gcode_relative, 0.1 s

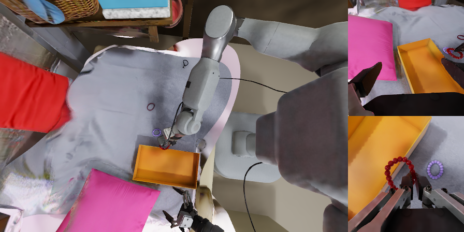R 484 72 102, 34 24 -91, 58 -82 0, 10. L 416 320 238, 77 -24 -59, -27 -96 3, 100. Camera 421 86 915, 3 -21 -98, -99 -15 0

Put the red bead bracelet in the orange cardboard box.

T1 G91 G1 X-15.6 Y21.7 Z0.0 A0.0 B-0.2 C1.9 S0.0
